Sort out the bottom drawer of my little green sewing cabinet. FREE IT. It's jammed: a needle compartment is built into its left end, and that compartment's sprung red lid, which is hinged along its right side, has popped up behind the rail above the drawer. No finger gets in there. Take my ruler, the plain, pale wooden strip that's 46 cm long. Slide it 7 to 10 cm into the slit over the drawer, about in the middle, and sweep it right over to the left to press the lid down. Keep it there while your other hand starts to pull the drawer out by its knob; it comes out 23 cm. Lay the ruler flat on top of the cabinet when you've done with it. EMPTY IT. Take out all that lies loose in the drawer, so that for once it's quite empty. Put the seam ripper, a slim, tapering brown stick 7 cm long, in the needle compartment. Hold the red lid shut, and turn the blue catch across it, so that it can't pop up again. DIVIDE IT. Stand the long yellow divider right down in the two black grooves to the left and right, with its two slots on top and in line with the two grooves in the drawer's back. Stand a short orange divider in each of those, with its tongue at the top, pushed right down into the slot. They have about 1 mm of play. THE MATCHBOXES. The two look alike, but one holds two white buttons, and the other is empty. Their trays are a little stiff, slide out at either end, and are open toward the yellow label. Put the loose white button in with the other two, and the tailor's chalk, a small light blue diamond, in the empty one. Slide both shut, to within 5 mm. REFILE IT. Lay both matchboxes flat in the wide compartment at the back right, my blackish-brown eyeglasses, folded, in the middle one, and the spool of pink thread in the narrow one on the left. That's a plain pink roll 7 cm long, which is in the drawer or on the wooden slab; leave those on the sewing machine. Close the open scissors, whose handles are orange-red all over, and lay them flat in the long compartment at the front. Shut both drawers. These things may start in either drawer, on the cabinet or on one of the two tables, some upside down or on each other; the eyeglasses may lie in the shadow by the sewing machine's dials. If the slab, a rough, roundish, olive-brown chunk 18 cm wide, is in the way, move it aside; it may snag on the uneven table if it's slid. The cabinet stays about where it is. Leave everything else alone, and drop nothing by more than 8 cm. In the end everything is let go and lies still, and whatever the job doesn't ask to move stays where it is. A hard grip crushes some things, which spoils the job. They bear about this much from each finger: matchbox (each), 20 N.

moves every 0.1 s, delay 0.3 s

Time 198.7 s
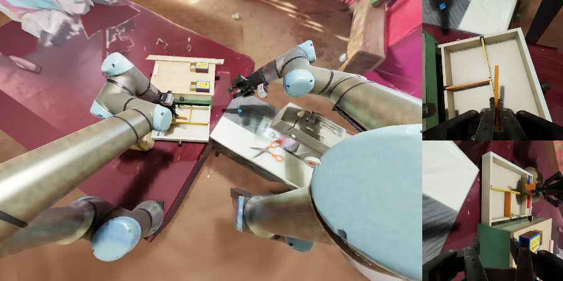C573 R527627356429571503429429504050 L456641331529596498459511410005

L494501520509551512495
L494503519506550512495
L495503519505548512495
L496508517503535509495
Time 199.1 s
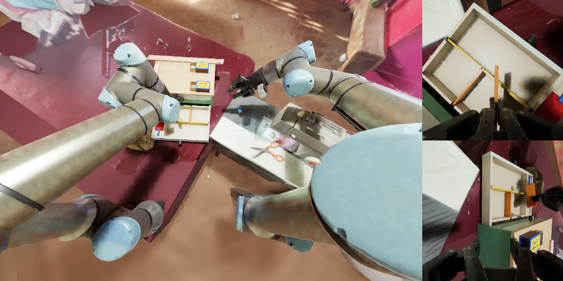C573 R527627356429571503429429504050 L453642338513599499411511455005

L498512516501523505495
L500514510500509502495
L501512506500504501495
L500507502
